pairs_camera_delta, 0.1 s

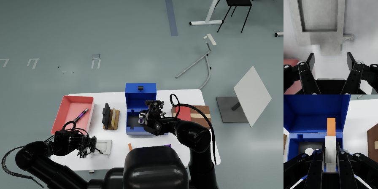R 56 104 1012, -1 -9 100, 100 1 1, 19. L -367 366 1068, -9 48 87, -2 87 -49, 65. Camera 1157, -1 -49 -87

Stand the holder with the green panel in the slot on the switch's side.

R: position x=+1 y=+2 z=+3 rotation rx=-0.1 ry=+0.2 rz=-0.1 grip=-19 | L: position x=+0 y=+0 z=+0 rotation rx=+0.0 ry=+0.0 rz=+0.1 grip=+1
